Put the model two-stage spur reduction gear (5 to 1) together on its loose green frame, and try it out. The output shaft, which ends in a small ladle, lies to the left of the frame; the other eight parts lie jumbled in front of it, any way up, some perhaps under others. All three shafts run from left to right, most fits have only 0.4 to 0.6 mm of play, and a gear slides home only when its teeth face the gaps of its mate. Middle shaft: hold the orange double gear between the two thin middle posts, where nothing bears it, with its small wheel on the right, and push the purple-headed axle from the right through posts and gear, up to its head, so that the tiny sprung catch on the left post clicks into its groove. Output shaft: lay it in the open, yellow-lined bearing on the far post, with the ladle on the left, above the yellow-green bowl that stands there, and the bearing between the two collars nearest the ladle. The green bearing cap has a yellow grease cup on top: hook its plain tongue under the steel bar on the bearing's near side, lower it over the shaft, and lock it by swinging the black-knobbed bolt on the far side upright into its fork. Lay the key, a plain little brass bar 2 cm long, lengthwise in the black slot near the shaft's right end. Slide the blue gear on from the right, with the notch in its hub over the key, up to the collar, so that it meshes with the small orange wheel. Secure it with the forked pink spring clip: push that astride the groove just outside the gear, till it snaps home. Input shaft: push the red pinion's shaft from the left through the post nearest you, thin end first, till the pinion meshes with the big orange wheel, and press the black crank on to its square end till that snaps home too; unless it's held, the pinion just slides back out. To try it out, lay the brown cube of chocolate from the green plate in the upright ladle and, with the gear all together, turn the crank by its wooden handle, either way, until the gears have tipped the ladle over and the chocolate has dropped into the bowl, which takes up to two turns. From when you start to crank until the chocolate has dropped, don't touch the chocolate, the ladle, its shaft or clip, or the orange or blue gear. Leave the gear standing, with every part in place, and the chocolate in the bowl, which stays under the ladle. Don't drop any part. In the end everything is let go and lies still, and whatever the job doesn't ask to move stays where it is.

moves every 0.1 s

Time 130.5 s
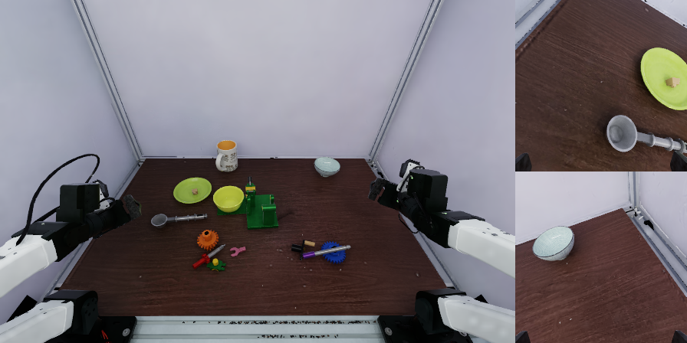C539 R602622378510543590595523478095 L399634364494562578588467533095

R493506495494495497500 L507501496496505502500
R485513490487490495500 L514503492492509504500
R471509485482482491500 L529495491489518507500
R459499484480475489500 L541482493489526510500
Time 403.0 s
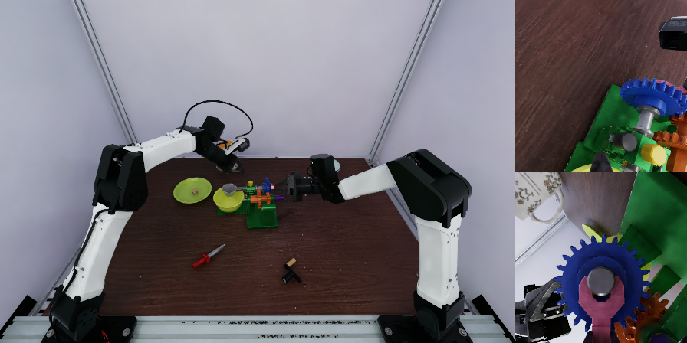C539 R513639396412535534502572431011 L488634412569571516549471418000

R501506507
R500506507
R501506507
R501507507
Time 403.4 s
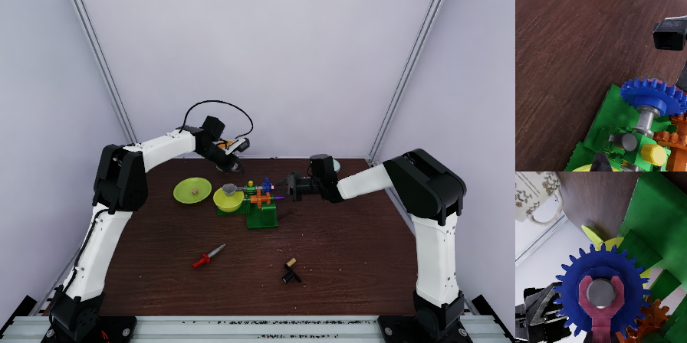C539 R513640397412534532502571430011 L488634412569571516549471418000

R500507507
R500508507
R500507507
R500507506
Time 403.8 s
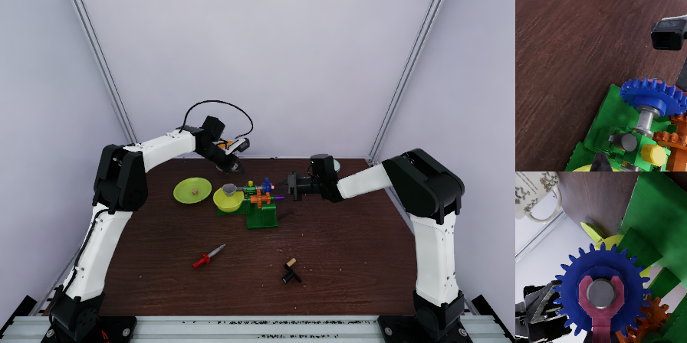C539 R513640397410533530502571430011 L488634412569571516549471418000

R500505504
R500503501
R500502500
R500501499
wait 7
R500502500501502498514 L499497497499499501500
R501502500501502498509 L497495493498499503500
R501502500501502498508 L496483488498498505534
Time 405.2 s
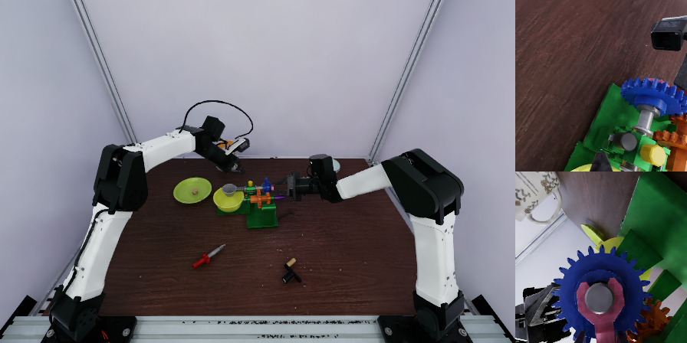C539 R512640397411534532502572430020 L488634411568572516549471418004

R503500499 L495471485499497506534
R506500499 L497454479504496508527
R506499499 L498441475510495508500
R510495497500498501500 L496439459514494510500
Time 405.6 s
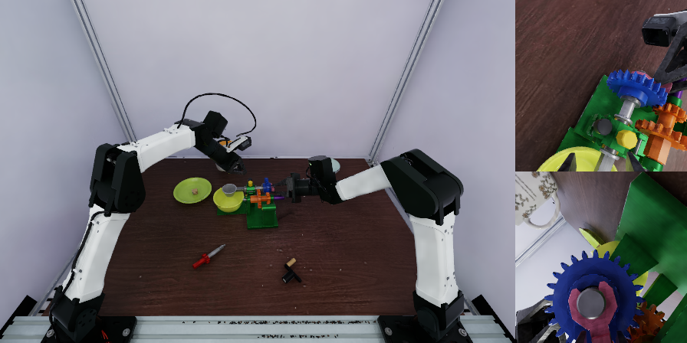C539 R513642397412535533502571430020 L488626405562576518553476418034

R513492495 L494446446516493511500
R521489490 L486471433516492513500
R526485487500497501500 L484487433517491513500
R530482485500497501500 L477506436518490512500
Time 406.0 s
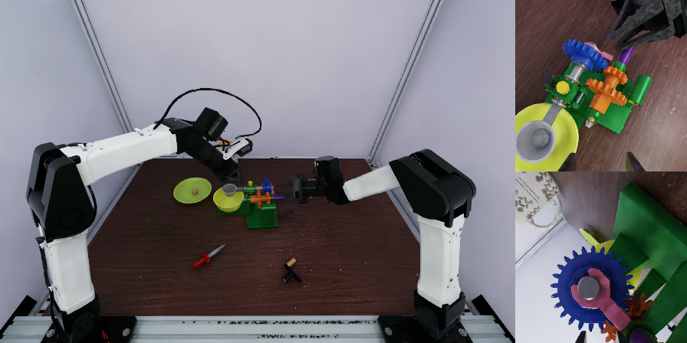C539 R519640395413535533502571430020 L486617380552581528555493417034

R532480485500497501500 L473513441520489510500
R529483485499497501500 L467520446522488506500
R527488486498497501500 L465520450523487504500
R521492487498497500500 L463522455524487500500
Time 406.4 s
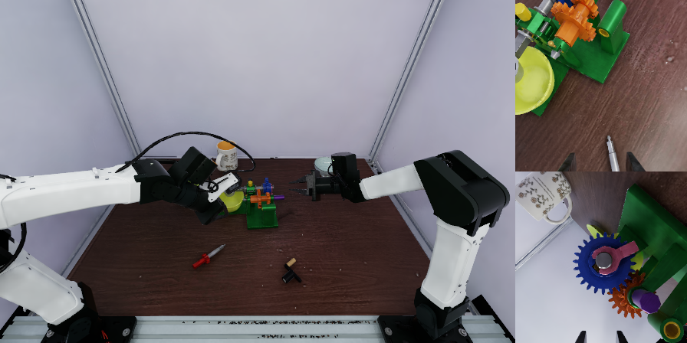C539 R528634392413534535501573431020 L475626354543581541557512418034

R517495488498497500500 L462524459525486498500
R512496491498497500500 L460531463523486496500
R508496492498497501500 L459534466522487495500
R504498494498497501500 L464533474520488493500
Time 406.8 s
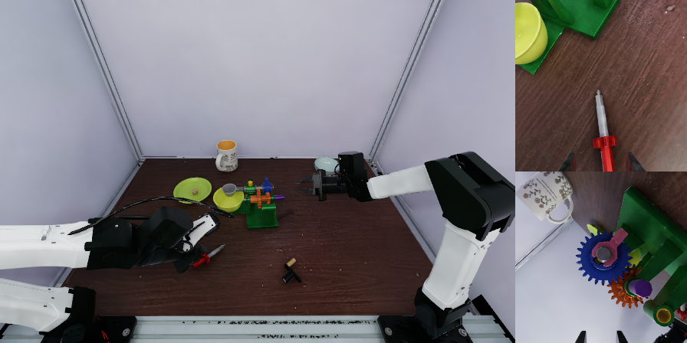C539 R532633391413534535501573431020 L462639336541572556558526423034

R502499494498497501500 L468531478518489492500
R501500495498497501500 L475526486515490493500
R501500495498498501500 L479523490512492493500
R501499496 L484516497510493495500
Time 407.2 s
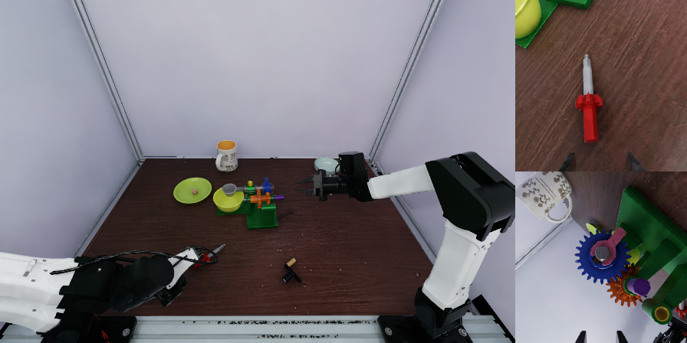C539 R532633390413534534502573431020 L454651327543565563559533426034

R501500496 L487511500508494497500
R501499497 L492503504506494497500
R501498497 L495499506505494497500
R500499498 L495498507504494498500
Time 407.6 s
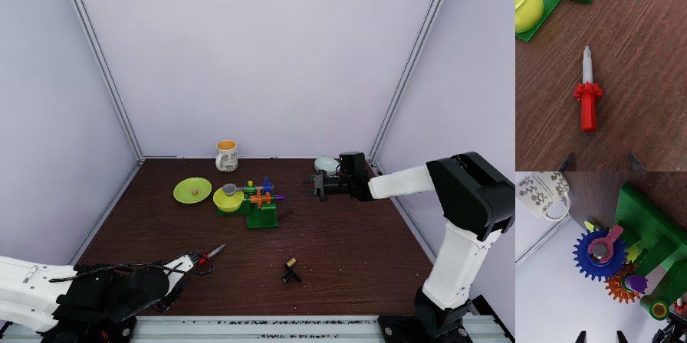C539 R533633390412534533502572430020 L452653326543562565561534428034

L495499507504495499500
L495500506504496500500
L495500506504496500500
L496500505503496500500
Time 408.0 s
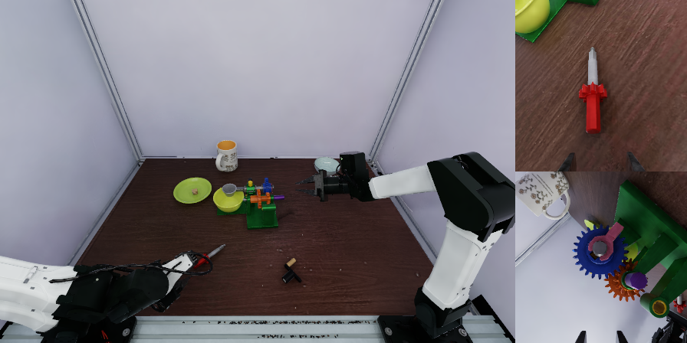C539 R533632389412534532502572430020 L452652327542560568563534430034

L497500504502497500500
L498500502
hold
hold
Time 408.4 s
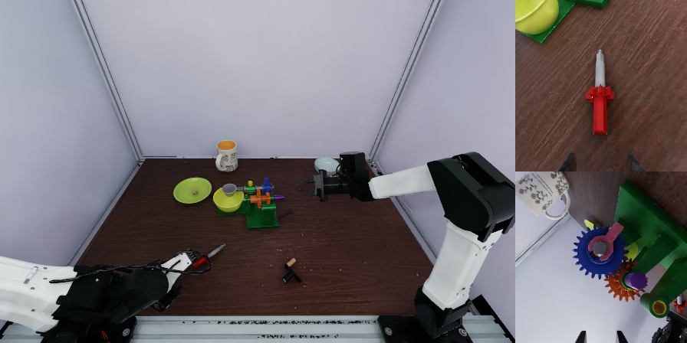C539 R533632389412534532502572430020 L451652328541559570565535432034

hold
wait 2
L510498503501503497500
L521495507503504494500
L523503515503504495500
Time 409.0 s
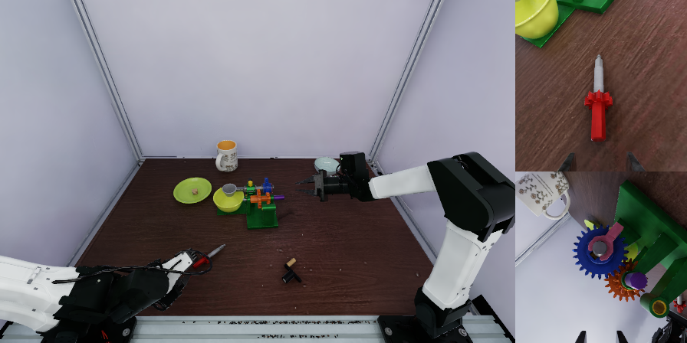C539 R533632389412534532502572430020 L453652329543557570565534432034

L523511521503504498500
L517516522502503500500
L516514520501503500500
L516507515501504498500
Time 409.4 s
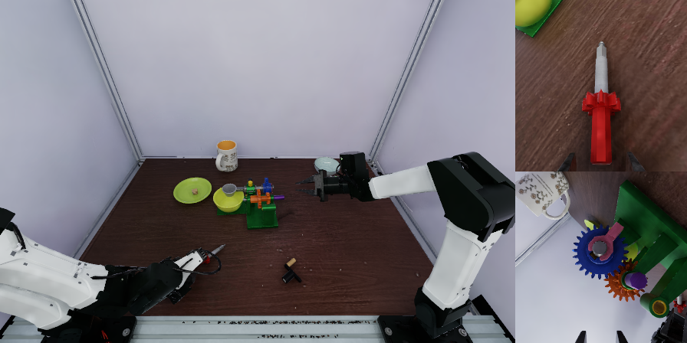C539 R533632389412534532502572430020 L454661335537560571564540434034

L516502513501504496500
L513500508501504497500
L510500505500503498500
L509499503500503498500
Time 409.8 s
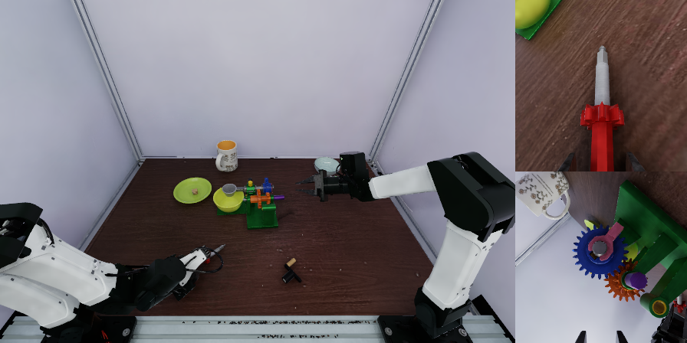C539 R533632389412534532502572430020 L455662337537559571564540434034

L507498502500503498500
L507498502500503499500
L506497501500503499500
L505498501
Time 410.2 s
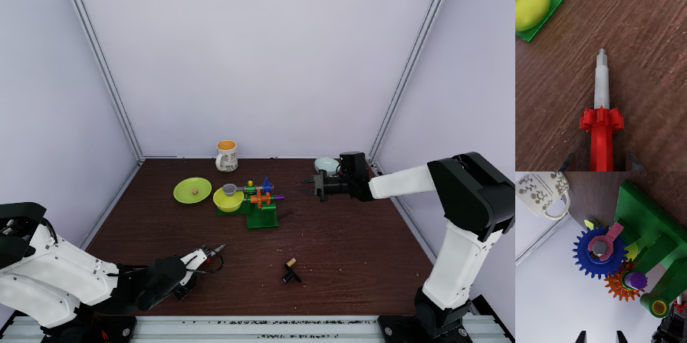C539 R533632389412534532502572430020 L456662338538559571564539434034

L505498501
L505498501
L504498500
L504498500
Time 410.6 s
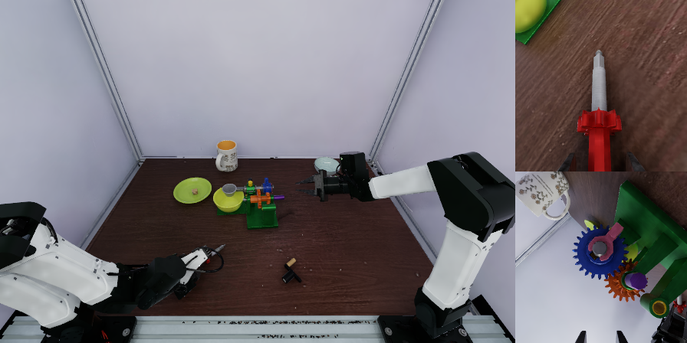C539 R533632389412534532502572430020 L456662338539559570562539432034

L503498500
L503498501
L502498501
L502498501
L502498501
L502498501
L501498501
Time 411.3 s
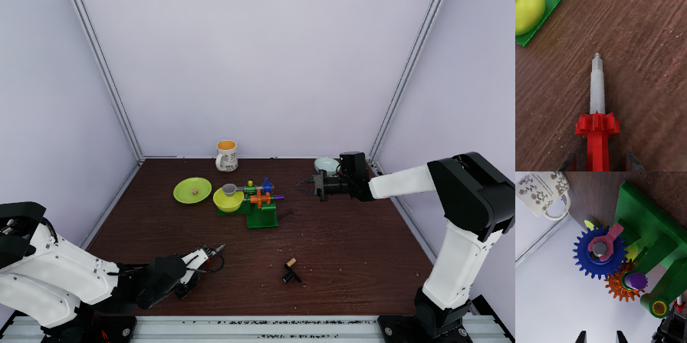C539 R533632389412534533502572430020 L457662338540559570562539432034

hold
hold
hold
R499505499511499491500 L499500500500499500472
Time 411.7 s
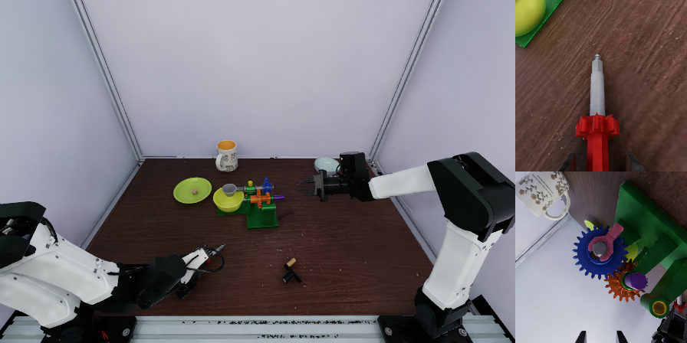C539 R533632390412534533502572431020 L457662338540559570562539432029

R498509497522499482500 L500500500500500500472
R492510485537494470500 L498502499499500501483
R484507472549489460500 L496504498499500502494
R480497462557482454500 L492504497498500505494
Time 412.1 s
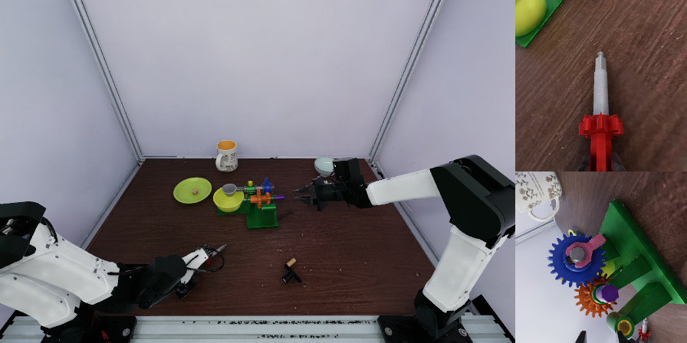C539 R529638384420546538526585454020 L457662338540559570562539432013

R482492461561479451500 L488505495497500508494
R488493463560479451500 L494494492495506509490
R493497464557480451500 L501484489494512509490
R497499467550482455500 L523464497497527504490
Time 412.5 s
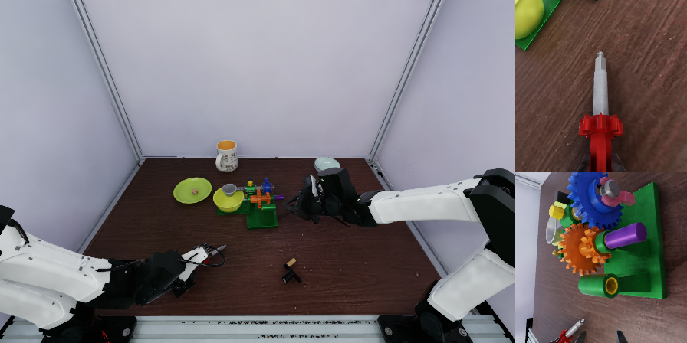C539 R522636369431555547566575510020 L458657337542561567558539428013

R499497471544483460500 L540451505500540500490
R502494478536486468500 L541452530509545499490
R503493482530489474500 L540455546518549497490
R503494488522492481500 L532472554523545497490
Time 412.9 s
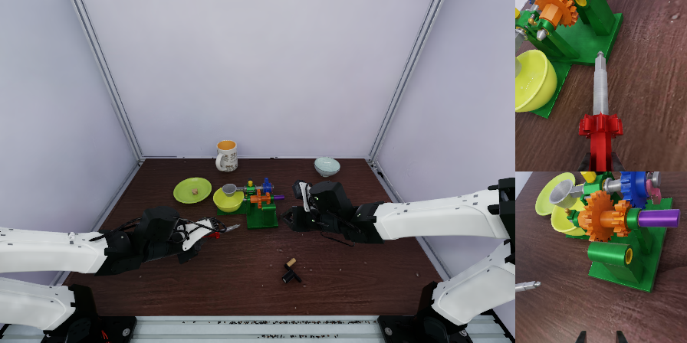C539 R520636360438558554579545542020 L465643352560557556538542417013

R501494491516494487500 L529481555527543496490
R502494497510497492500 L528486545528538494490
R503494499507499495500 L525487540528534493490
R502494500505500497500 L522488530524526493490
